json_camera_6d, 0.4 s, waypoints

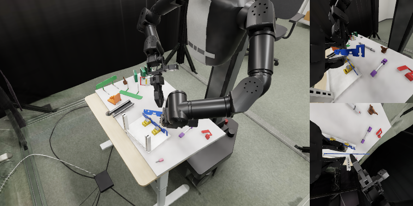R 29 14 1114, 11 99 -7, -40 -2 -91, 18. L 48 65 1097, -11 -4 99, -12 99 3, 28. Camera 964, 0 -72 -70
{"right": {"position": [0.029, 0.014, 1.114], "rotation": [0.908, -0.132, -0.399, -0.405, -0.020, -0.914], "gripper": 0.018}, "left": {"position": [0.048, 0.065, 1.097], "rotation": [0.987, 0.113, 0.113, -0.117, 0.993, 0.032], "gripper": 0.028}}

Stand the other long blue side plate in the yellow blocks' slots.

{"right": {"position": [0.035, 0.050, 1.114], "rotation": [0.909, -0.139, -0.393, -0.399, -0.024, -0.916], "gripper": 0.018}, "left": {"position": [0.047, 0.065, 1.096], "rotation": [0.987, 0.112, 0.117, -0.116, 0.993, 0.030], "gripper": 0.000}}
